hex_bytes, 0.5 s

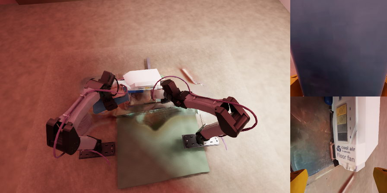R 93 857 485, -31 70 65, -4 -69 72, 84. L -217 813 400, 0 97 24, 41 22 -88, 81. Camera 948, -1 89 46, 100 2 0

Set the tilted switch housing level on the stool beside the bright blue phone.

90C7B69A86FD83274719C71C7C47CD8168007CC5B1
